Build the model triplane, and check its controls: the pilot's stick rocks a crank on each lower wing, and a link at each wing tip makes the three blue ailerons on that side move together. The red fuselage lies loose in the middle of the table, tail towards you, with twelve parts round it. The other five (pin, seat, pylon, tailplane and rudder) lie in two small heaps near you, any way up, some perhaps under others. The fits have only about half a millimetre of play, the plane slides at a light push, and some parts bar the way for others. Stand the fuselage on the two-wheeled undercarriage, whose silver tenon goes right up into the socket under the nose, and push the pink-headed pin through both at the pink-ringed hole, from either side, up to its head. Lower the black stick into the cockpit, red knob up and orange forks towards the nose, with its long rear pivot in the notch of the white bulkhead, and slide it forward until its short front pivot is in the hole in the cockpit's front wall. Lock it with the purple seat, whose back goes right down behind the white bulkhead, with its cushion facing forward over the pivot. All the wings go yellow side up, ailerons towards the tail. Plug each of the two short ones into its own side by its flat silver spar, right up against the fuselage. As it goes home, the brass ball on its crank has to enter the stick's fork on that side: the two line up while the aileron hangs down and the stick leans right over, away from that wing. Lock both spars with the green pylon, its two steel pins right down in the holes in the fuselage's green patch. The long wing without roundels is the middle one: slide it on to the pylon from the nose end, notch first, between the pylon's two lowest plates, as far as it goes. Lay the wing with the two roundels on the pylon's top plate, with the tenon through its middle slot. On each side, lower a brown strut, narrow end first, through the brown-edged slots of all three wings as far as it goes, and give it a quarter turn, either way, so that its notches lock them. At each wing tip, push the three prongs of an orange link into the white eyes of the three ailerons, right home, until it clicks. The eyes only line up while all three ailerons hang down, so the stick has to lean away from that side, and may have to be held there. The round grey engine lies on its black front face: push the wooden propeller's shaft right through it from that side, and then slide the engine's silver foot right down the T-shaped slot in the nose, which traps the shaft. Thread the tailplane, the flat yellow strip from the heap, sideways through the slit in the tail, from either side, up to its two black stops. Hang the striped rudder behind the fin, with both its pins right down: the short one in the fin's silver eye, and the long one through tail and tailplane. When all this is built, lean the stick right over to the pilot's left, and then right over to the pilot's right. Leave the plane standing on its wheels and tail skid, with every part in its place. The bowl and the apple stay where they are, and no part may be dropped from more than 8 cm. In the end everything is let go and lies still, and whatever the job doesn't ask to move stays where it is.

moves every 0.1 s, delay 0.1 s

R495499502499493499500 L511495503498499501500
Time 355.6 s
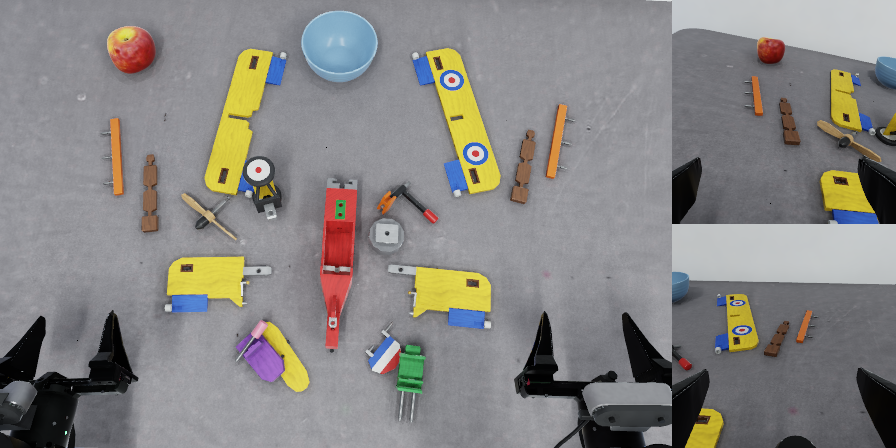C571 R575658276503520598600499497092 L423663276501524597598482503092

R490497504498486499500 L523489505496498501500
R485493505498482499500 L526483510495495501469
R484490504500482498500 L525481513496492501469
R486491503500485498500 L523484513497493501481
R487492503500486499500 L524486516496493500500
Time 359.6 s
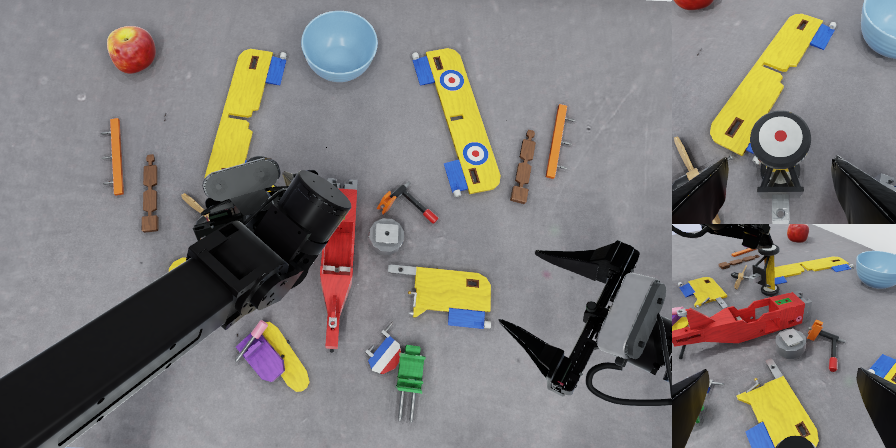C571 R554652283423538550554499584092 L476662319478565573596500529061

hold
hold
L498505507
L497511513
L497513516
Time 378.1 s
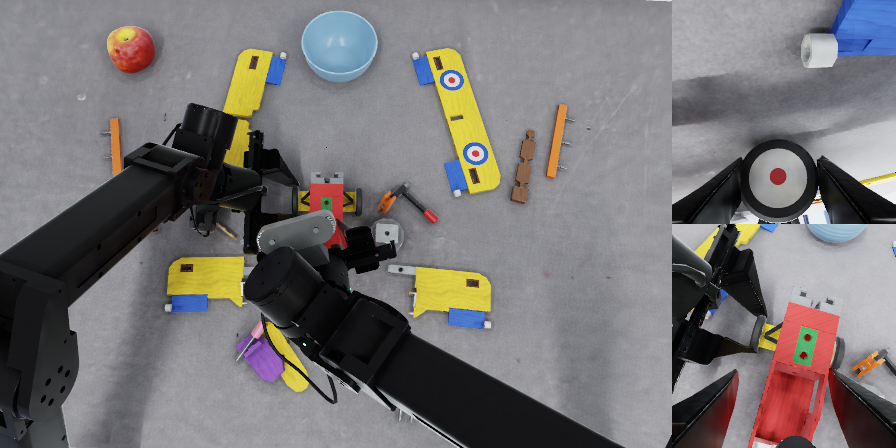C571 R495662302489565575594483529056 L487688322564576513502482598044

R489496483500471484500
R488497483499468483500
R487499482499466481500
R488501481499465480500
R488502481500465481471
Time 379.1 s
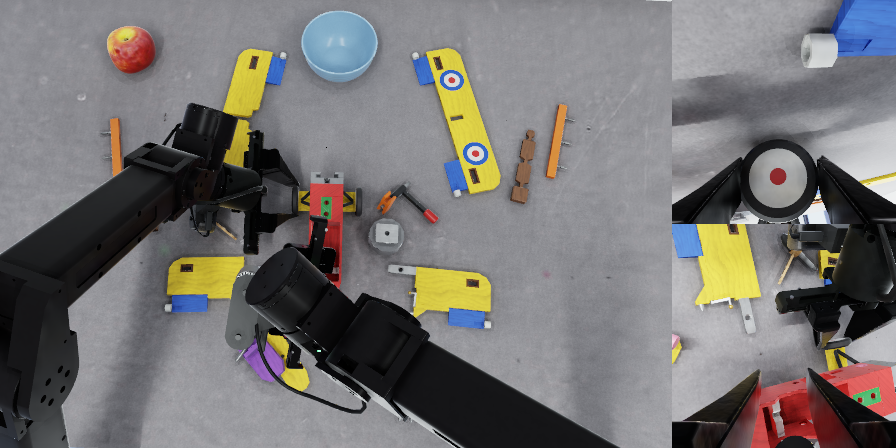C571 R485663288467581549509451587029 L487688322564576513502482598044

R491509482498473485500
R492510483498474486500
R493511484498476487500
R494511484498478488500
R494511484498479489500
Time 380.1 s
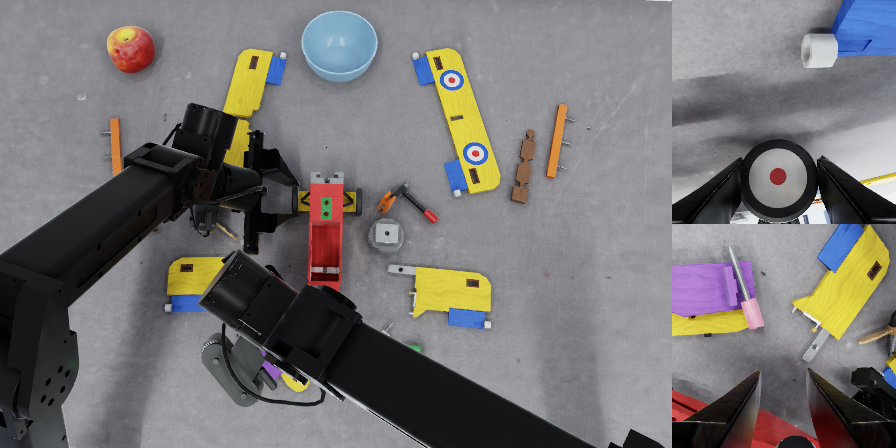C571 R479672279476593527436464568029 L487688322564576513502482598044

R496515486498483491500
R497512487497486493500
R498509490497490495500
R499508491497492496500
R499506492498494497500
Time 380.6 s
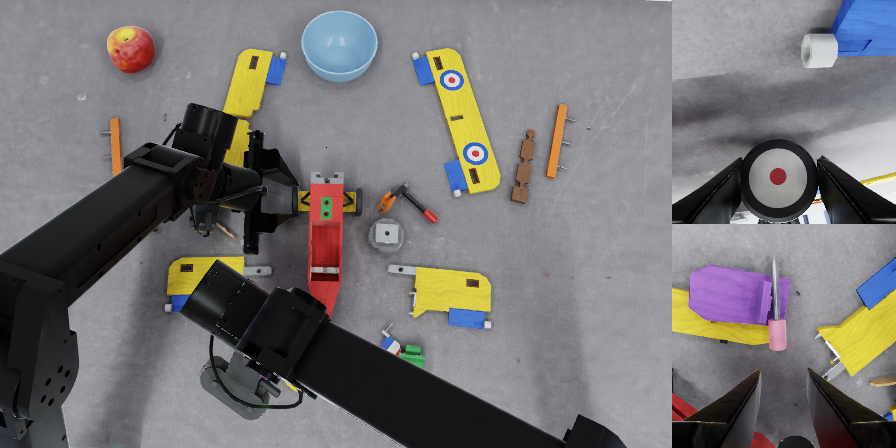C571 R478676276482596522421472554029 L487688322564576513502482598044

R499505492497496498500
R500503494497498499500
R500503494
R500503494
R500502494
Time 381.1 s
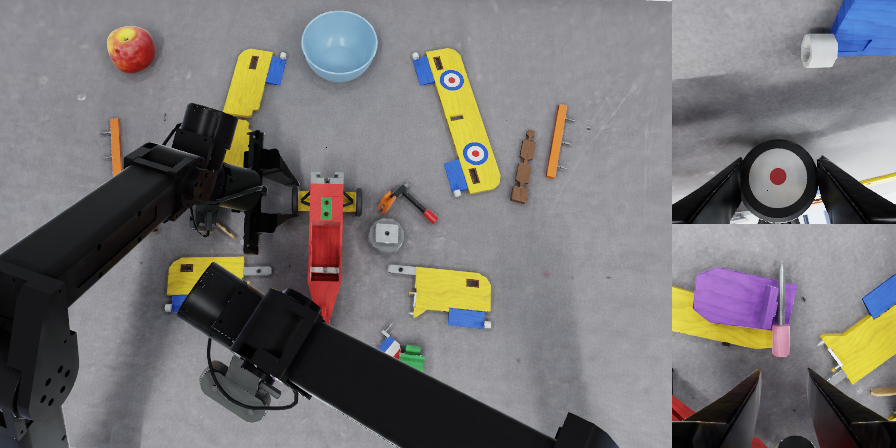C571 R477677275482596521419474552029 L487688322564576513502482598044

R500502495
R500501497
hold
hold
hold
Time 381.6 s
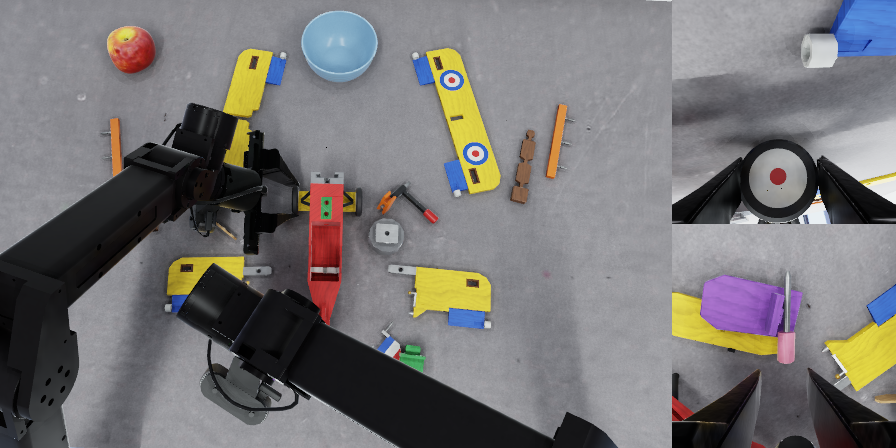C571 R477677274483597519418475552029 L487688322564576513502482598044

R498508502501501499500
R497516504
R497519505
R497517506501502499500
R497514507
R498513506
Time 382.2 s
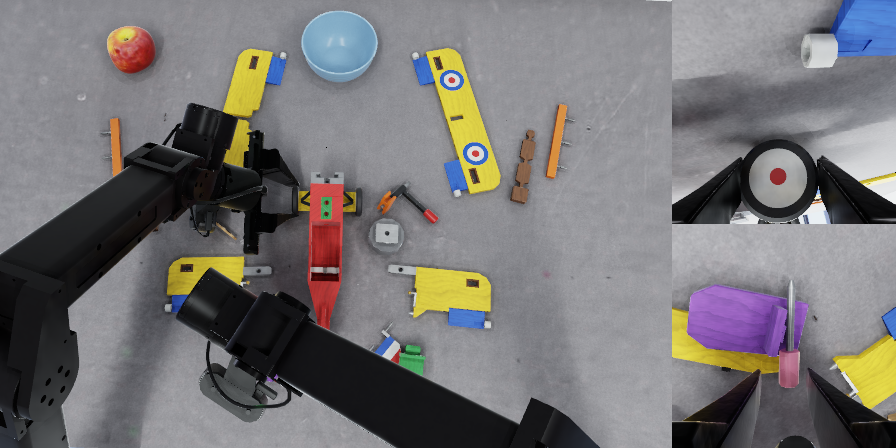C571 R476685275485597519418477553029 L487688322564576513502482598044

R499506505
R500502504
R502501504501501500471
R502501503501501500471
R502501503501501500486
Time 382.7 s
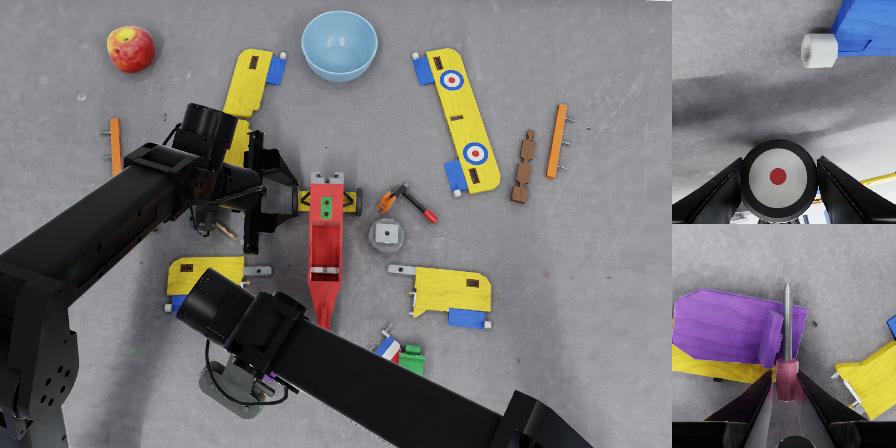C571 R475687276484597519419476553012 L487688322564576513502482598044

R502501503501501500489
R502500503501501500489
R501500502501501500489
R502492501
R502483500
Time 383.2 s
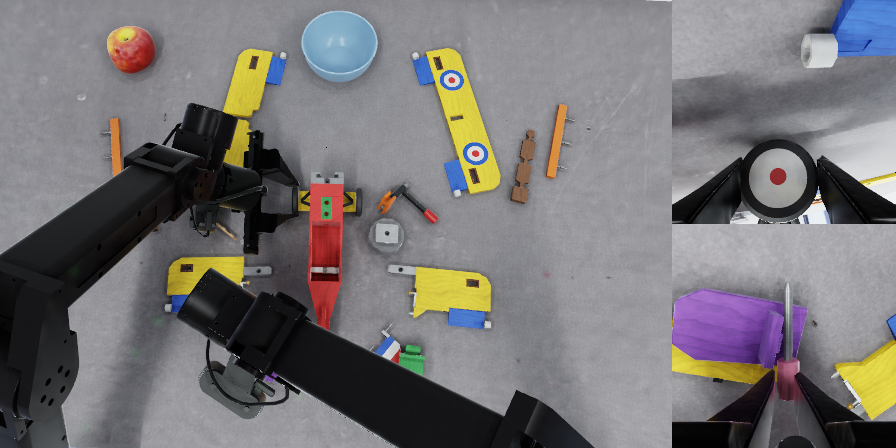C571 R475687276484597520419476553012 L487688322564576513502482598044

R503471498
R503462495
R502474495
R501489495
R500498496
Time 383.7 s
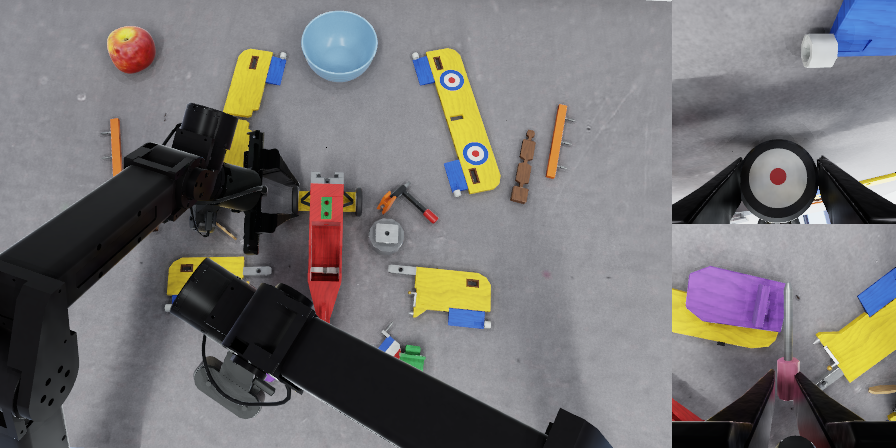C571 R477676276484597521419475554012 L487688322564576513502482598044

R499498496
R498498497
R498498498
R499499499
hold
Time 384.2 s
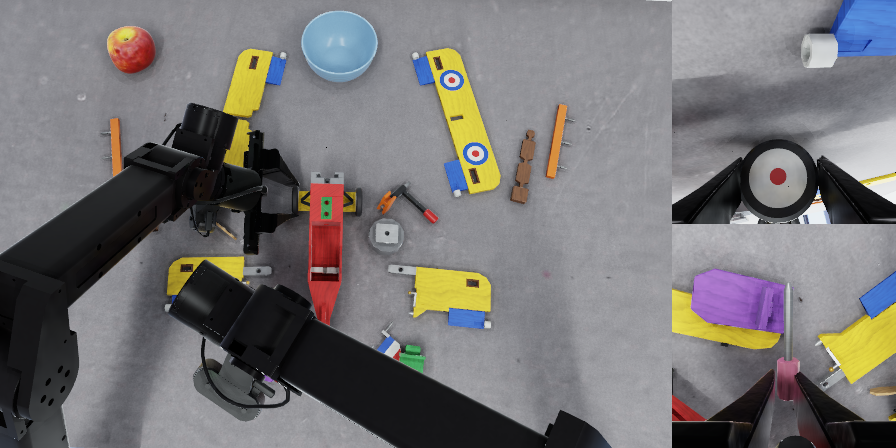C571 R477676276485597521419476554012 L487688322564576513502482598044

hold
R510494503499503501490
R520488506498506501490
R529482511498510502490
R532482513497511502490
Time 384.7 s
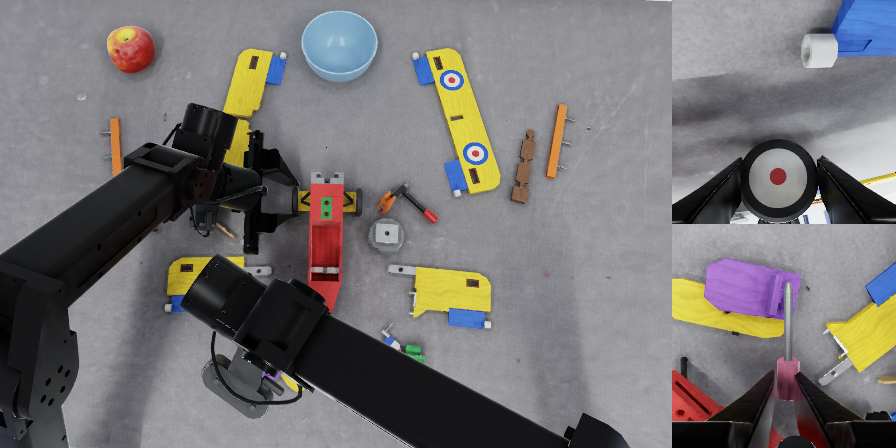C571 R483672277484597520423475559012 L487688322564576513502482598044

R522488509498508501490
R523490509497508501490
R527489511496510502490
R526489513497510502490
R526491515497511502490
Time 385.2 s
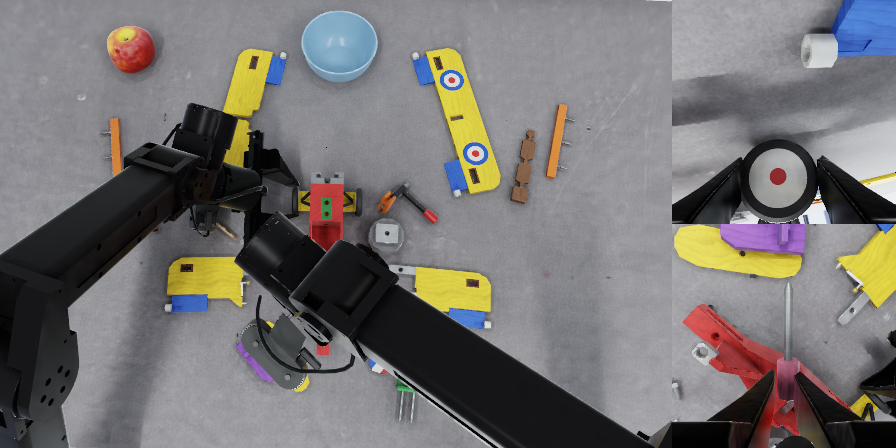C571 R495666284485597518434477572012 L487688322564576513502482598044

R527493516496513503490
R525494515496512502490
R524496517496512502490
R525497519496513503490
R521497518497512503490
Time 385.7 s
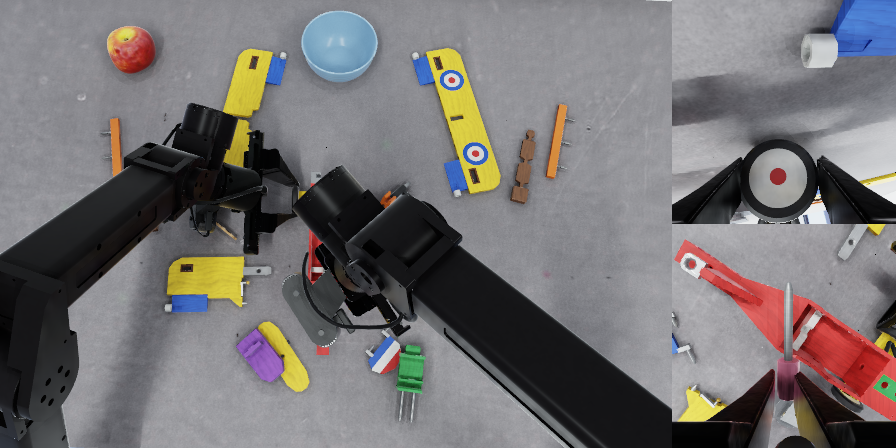C571 R507664291485598515451479585012 L487688322564576513502482598044

R521499520497512503490
R521501522495514504490
R518503519496512502490
R517506520496512502490
R516508524495514503490
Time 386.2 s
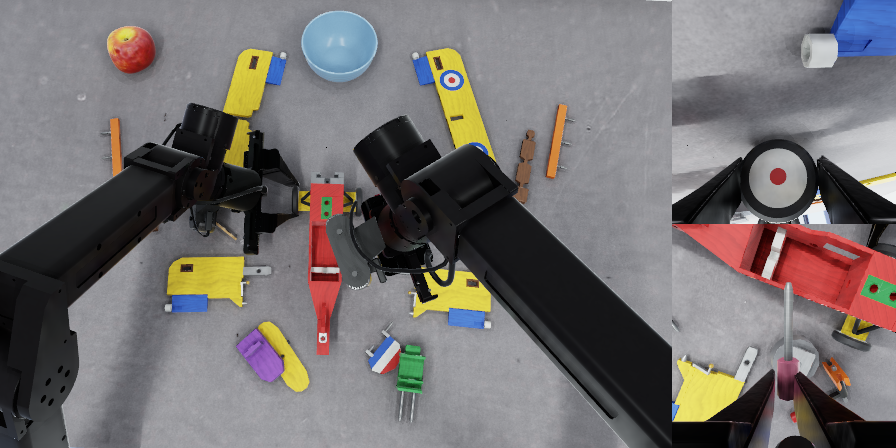C571 R516664301484598513469483594012 L487688322564576513502482598044

R514506520496511503490
R512510520496511502490
R507513521496511503490
R507513518497510502490
R504511516498509502490
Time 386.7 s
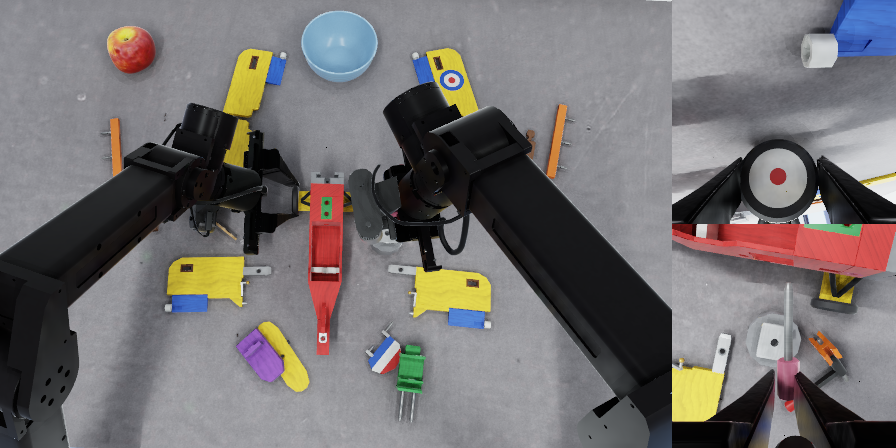C571 R523670311483598509489489599012 L487688322564576513502482598044

R500510516499507502490
R500511515499506502490
R501510512498506502490
R500505508499504502490
R497504506
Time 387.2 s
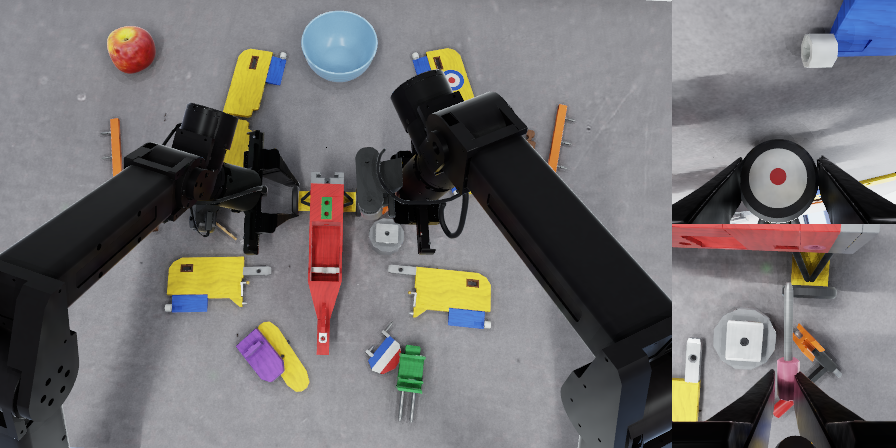C571 R523674316482598509498491600012 L487688322564576513502482598044

R495504505500502501490
R493505505
R492504505500502500490
R493504505
R495504504499502500490
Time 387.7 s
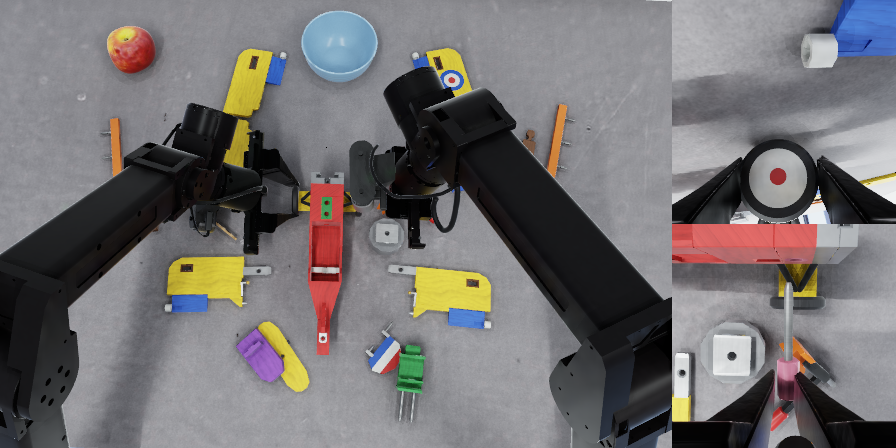C571 R520675319481598509501491600012 L487688322564576513502482598044

R498503503
R500503501
hold
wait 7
R499500500
R498500500
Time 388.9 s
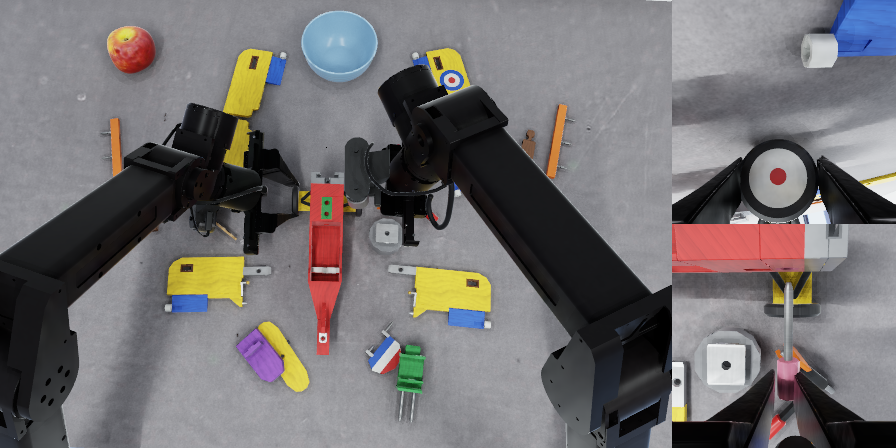C571 R520676319481598509502491600012 L487688322564576513502482598044

R497500500
R496499501
R497499501
R498499501
R498499501
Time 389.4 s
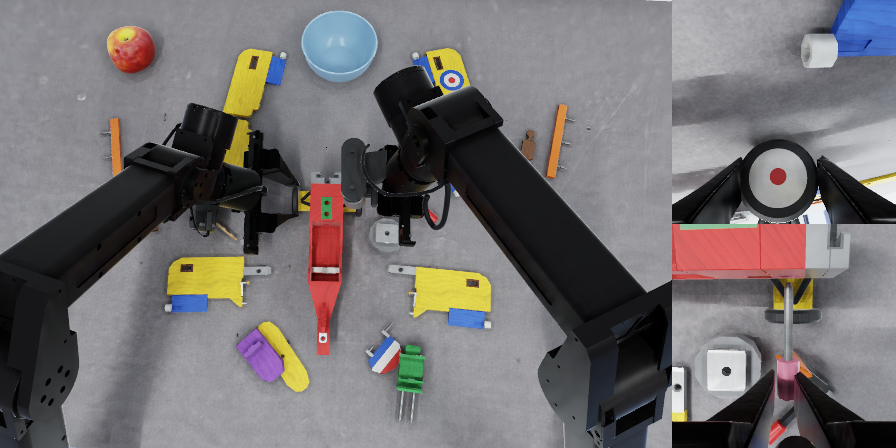C571 R519676319481598509502492600012 L487688322564576513502482598044

R497499500
R497498500
R497498501
R498498501
R498499501
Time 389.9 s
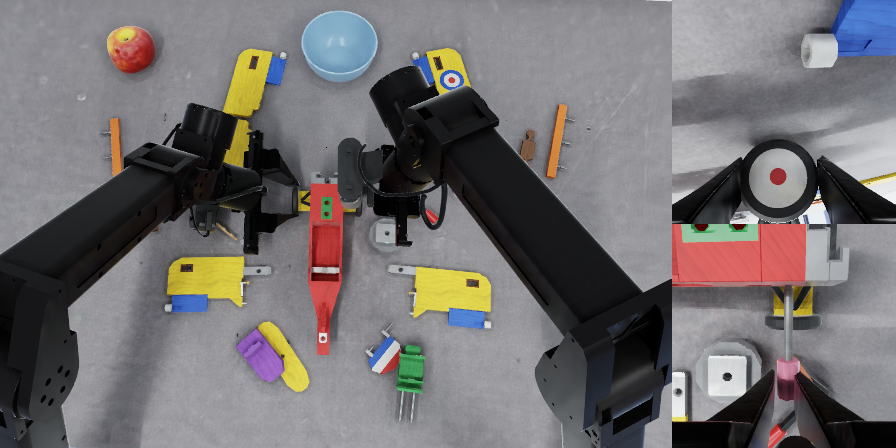C571 R517676319481598509502492600012 L487688322564576513502482598044

hold
hold
hold
hold
hold
hold
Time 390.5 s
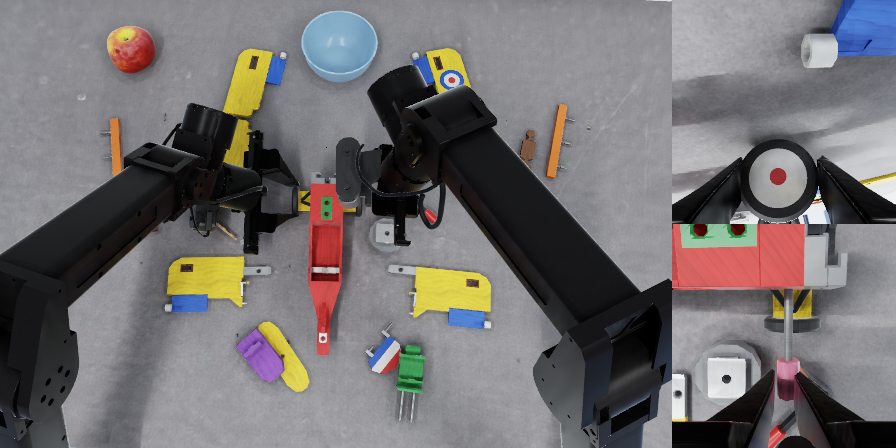C571 R517676319481598509502491600012 L487688322564576513502482598044

hold
R497499500
R493499499500500499490
R489499499
R487499499
R487499500
R487500500
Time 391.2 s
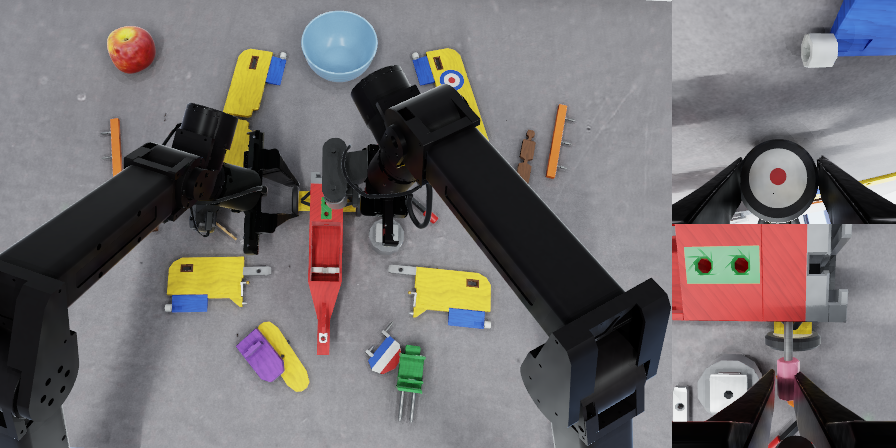C571 R513676319483598509502491600012 L487688322564576513502482598044

R491500499
R493500499
R493499500
R492500500
R492500500
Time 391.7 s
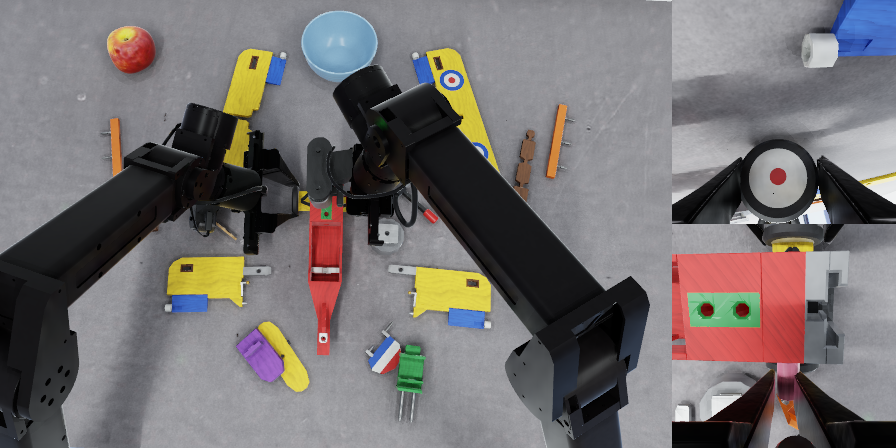C571 R508676319483598509502491600012 L487688322564576512502482598044

R493500500
R496500499
hold
hold
R499500500
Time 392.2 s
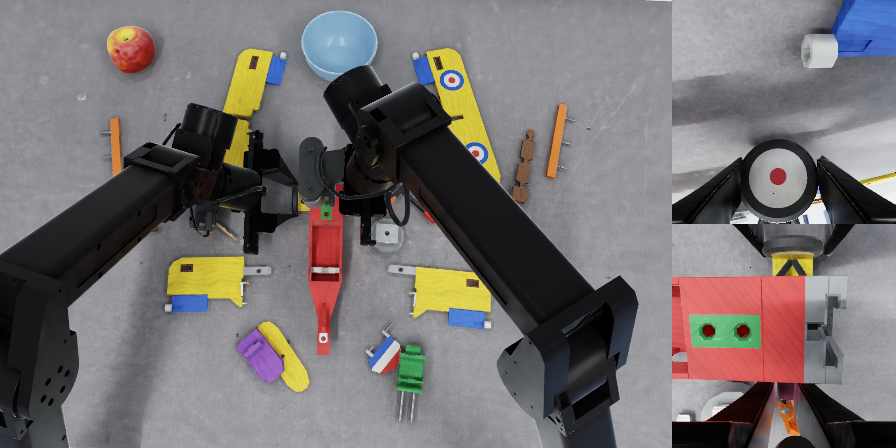C571 R507676319483598509502491600012 L487688322564576513502482598044

R500500500
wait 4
R500500500500500500514
R500501500500500500514
R500500500500500500510
hold
R502492499
R504483499
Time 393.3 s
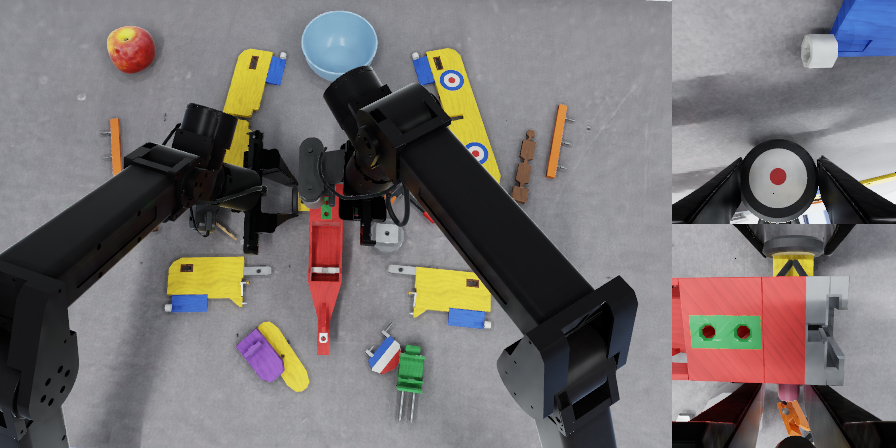C571 R507676319483598509502491600024 L487688322564576513502482598044

R509478497500503501500
R513477496500505503500
R519484496500510505500
R523492497500514507500
R525499500501517509500
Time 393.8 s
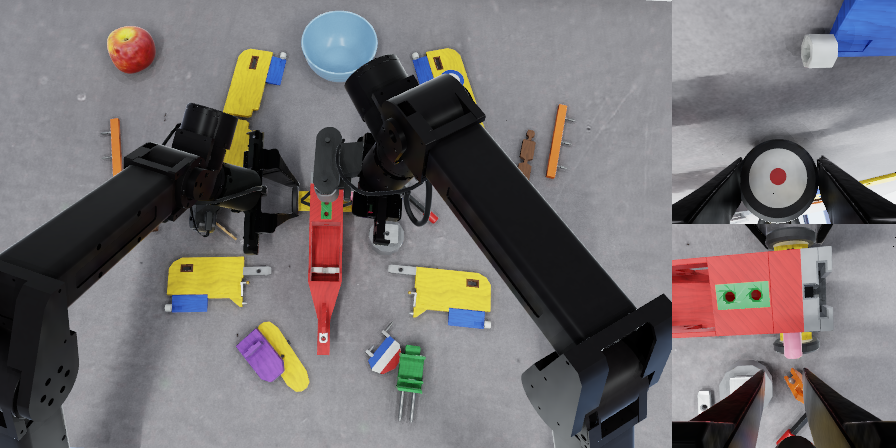C571 R514668317479597510513493599024 L487688322564576513502482598044

R524501501502518511500
R523504502503519511500
R523506502503518511500
R523509503503518511500
R524510503503518511500
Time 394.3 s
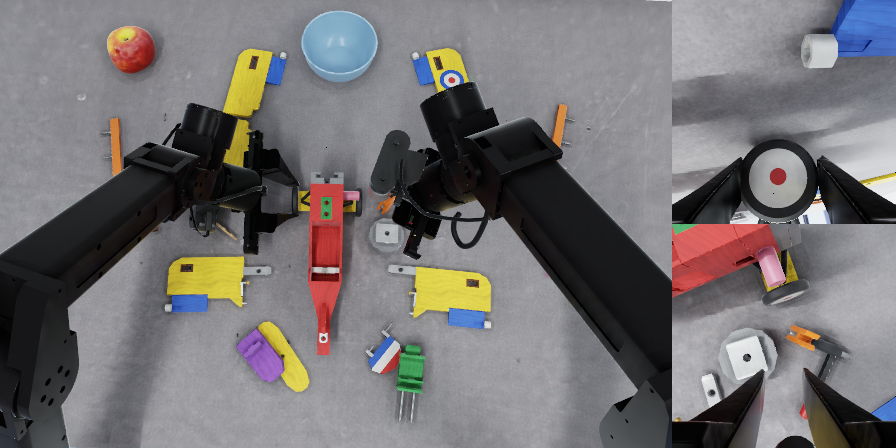C571 R526673315468593519542496591024 L487688322564576513502482598044

R522511503503518510500
R519510503503516509500
R515507504503512508500
R511505504503509506500
R509504504503507505500
